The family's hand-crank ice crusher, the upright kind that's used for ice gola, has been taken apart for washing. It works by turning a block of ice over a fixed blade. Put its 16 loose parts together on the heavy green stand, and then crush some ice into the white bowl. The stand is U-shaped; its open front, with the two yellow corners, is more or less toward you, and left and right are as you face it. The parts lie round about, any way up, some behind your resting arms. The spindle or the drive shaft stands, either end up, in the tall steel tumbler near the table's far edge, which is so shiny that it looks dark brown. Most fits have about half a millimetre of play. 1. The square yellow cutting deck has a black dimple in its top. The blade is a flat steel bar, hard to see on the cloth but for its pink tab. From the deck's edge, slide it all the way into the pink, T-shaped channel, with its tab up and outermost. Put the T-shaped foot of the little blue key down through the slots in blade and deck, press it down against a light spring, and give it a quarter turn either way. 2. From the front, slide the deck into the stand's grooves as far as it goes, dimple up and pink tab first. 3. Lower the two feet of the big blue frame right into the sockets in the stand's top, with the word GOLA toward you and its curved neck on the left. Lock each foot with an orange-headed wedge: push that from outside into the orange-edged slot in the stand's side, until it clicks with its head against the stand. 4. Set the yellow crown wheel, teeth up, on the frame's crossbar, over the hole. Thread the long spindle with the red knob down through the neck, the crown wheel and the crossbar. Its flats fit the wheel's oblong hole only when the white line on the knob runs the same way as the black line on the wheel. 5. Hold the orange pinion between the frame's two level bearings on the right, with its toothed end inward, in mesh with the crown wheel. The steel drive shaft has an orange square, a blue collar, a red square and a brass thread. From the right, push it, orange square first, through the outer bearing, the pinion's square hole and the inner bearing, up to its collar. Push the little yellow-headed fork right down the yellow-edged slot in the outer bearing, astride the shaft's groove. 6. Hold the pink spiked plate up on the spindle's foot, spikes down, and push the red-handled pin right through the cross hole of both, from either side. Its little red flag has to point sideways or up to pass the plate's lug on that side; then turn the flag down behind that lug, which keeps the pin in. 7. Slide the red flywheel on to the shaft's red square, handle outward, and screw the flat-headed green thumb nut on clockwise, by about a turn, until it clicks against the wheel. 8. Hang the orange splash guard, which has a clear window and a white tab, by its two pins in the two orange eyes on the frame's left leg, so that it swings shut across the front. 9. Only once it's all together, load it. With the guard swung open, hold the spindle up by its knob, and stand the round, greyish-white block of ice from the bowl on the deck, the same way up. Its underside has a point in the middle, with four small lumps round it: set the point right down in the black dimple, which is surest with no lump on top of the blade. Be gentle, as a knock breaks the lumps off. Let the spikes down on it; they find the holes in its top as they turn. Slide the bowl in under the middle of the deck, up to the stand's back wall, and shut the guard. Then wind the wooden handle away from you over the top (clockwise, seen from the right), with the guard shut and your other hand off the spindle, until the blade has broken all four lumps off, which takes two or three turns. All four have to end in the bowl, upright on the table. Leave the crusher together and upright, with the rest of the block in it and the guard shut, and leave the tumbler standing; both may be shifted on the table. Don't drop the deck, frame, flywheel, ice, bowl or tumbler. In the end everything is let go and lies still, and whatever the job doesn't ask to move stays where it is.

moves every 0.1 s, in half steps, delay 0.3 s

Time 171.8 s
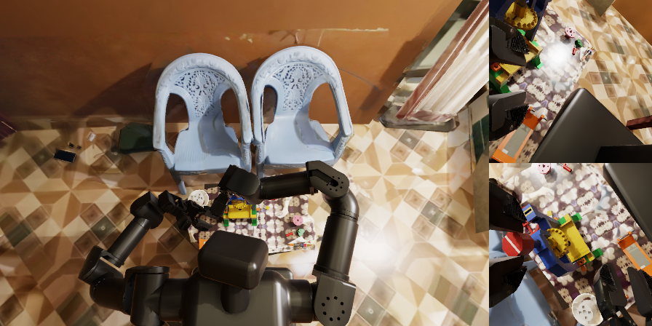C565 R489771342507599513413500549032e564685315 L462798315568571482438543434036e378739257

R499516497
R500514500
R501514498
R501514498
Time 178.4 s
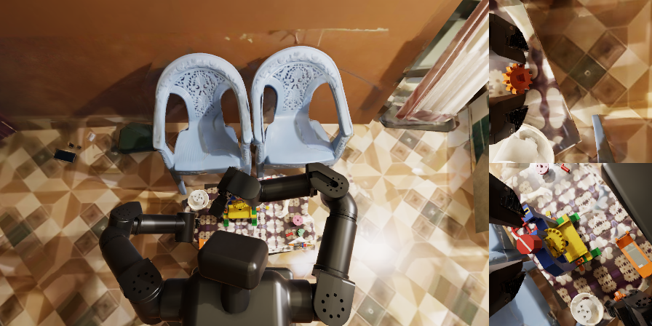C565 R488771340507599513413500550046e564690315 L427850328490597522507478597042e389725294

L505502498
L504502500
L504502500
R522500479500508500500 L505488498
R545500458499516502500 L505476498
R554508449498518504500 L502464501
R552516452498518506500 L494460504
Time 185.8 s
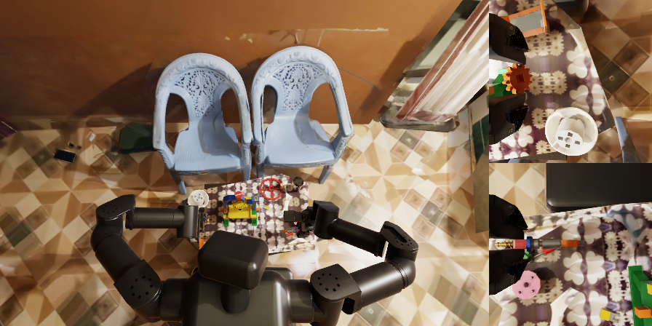C565 R560824313486598489504511599013e614713271 L447823324503599516504484599042e386715296

R441416590491500505490e453500567 L604404493495502481490e535478536
R448426580491500505490 L604402493497502481490
R457436569492500503490 L603404492498502480490
R471456549495500502490 L604406489494502478490e541470536
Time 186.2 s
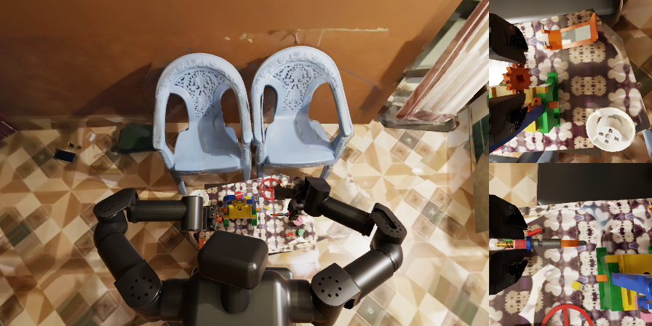C565 R548808330483597481501520598013e607712284 L466804321516598511502489599042e389712300

R477468536497500503490 L601408490493500480490e544456540
R491486518 L584418506496500483490
R495494507 L568434513497502486490
L548454524496500488490
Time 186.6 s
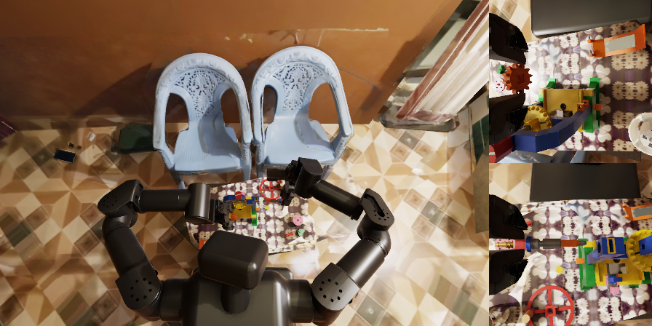C565 R540796341481595476500525597013e599711294 L485786319529595507501493600042e396708306

L540464529496500488490e505460509
L526478543498500488490e497462503
L511486552499500493490
L500498574497498490490
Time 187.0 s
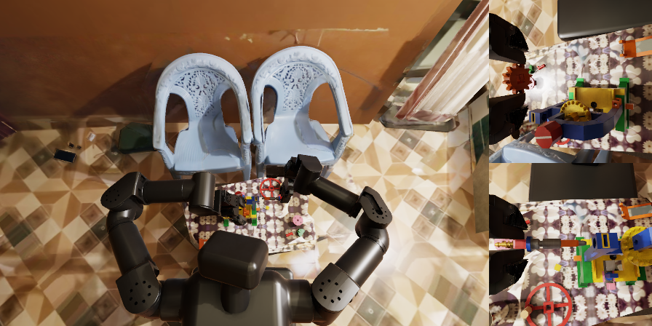C565 R539795343480595476500525597013e598710295 L498774321539592503500496600042e401703310

L502500590496498488490
L494510578497498492490
L496516552498498495490
L496520524
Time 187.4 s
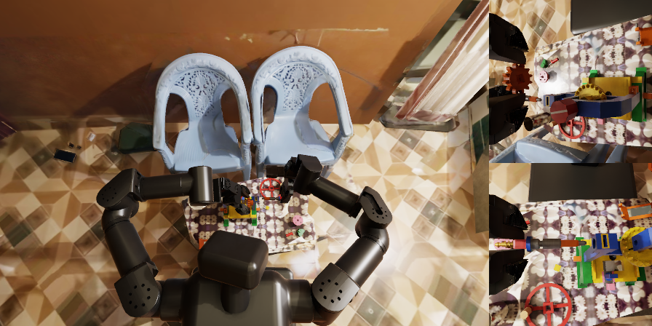C565 R539795343480595475500525597013e598710295 L501771333546589501501499600042e400698310

L496524509
L498524499
L498526499
L500518500
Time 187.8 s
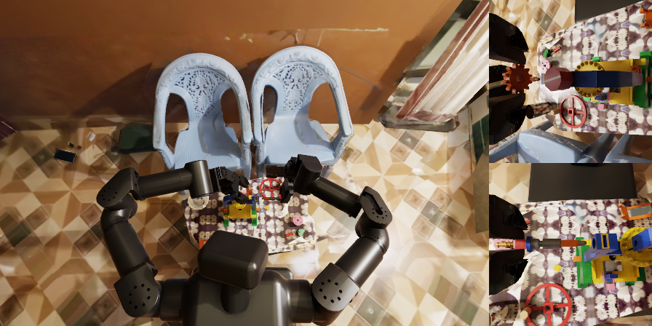C565 R539795343480595475500525597013e598710295 L500774342549587500500500600042e399699310

L501508498
L501502498
hold
R498502499 L500506500
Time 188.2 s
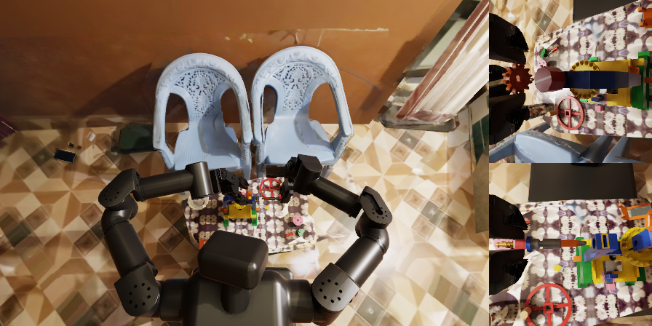C565 R539795343480595475500525597013e598710295 L500777342549587500500500600042e399700309

R497502501 L497512501
R496502500 L496516500
R494504500 L494516498
R494504500499500497490 L496516498
R496504500 L498516499
R496504500 L500516500
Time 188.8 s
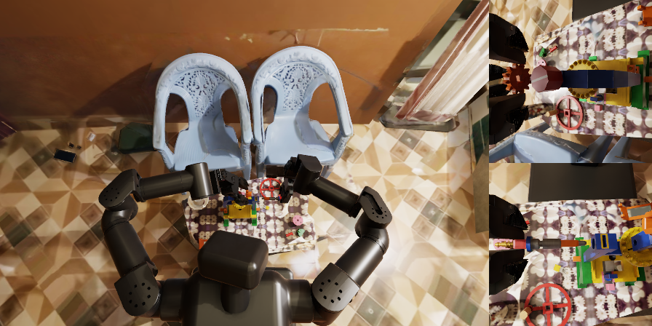C565 R539795343480595475500525597013e597710296 L500779342549587500500500600042e399701309

R497504503 L500516500
R495504502 L500516500
R497504501501498498490 L501516498
R497504501 L502518501
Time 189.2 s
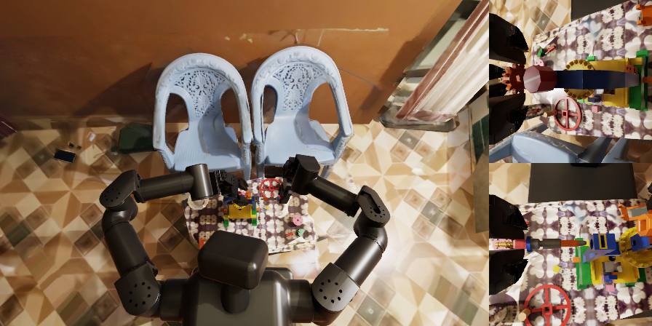C565 R538795343481595475500526597013e596710296 L499781342549587500500500600042e399702309

R496504500 L503516499
L503516499
L503516497
L503516497
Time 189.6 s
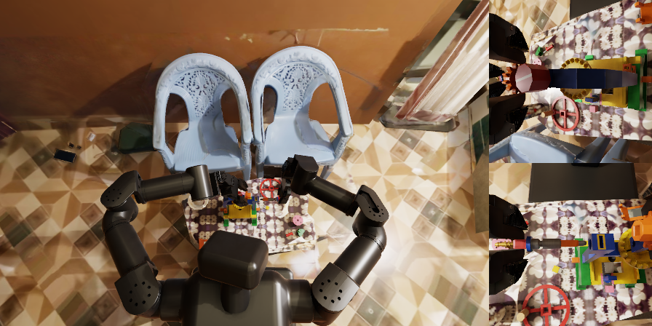C565 R537796342482595474499526597013e596711297 L499784343549587500499500600042e399703309

L504516495
L505516498
L506516496
L506514496
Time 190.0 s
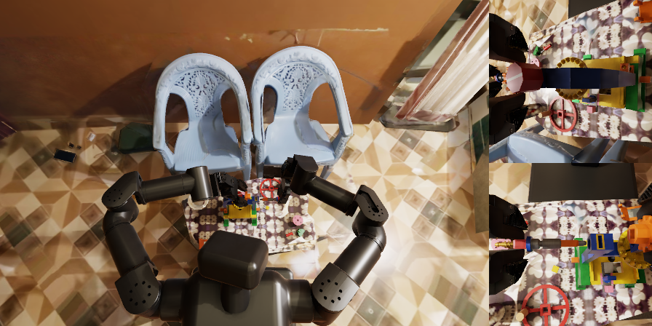C565 R537796343482595475499526597013e595711297 L499786343549587500499500600042e399704309

L506516496
L505516498
L506516496
L508516497
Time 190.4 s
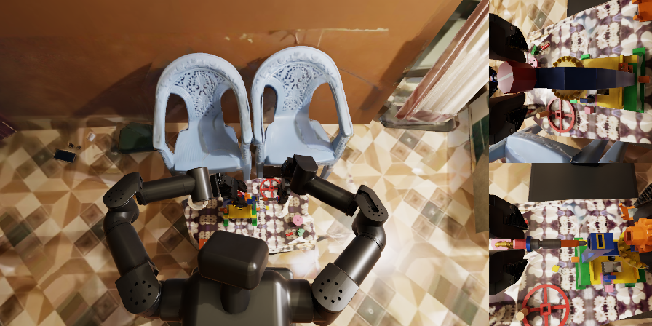C565 R537796343482595475499526597013e595711297 L499789343549587500499500600042e399706308

L508514497
L506514496
L506516496
L506516496
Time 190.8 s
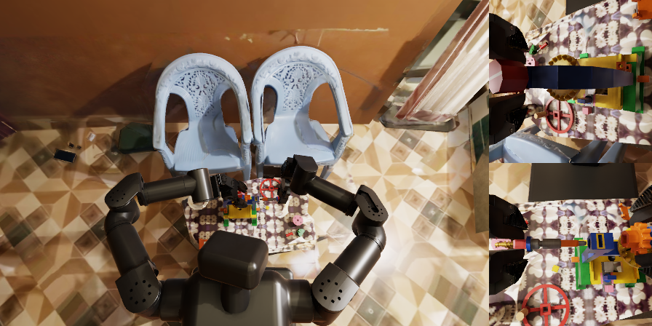C565 R537796343482595475499526597013e595711297 L499791343549587500499500600042e399707308

L506516496
L506516496
L500500500
L500500500
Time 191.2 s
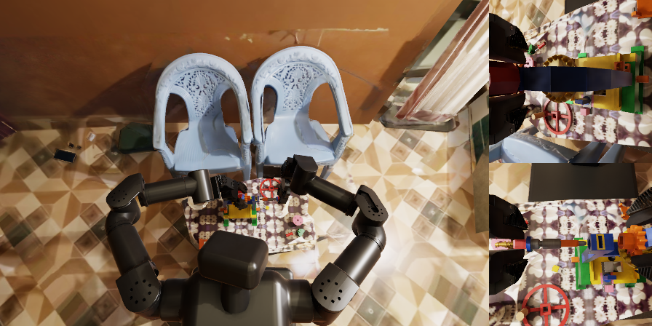C565 R537796343482595475499526597013e595711297 L499794343549587500499500600042e399708308

hold
hold
hold
hold
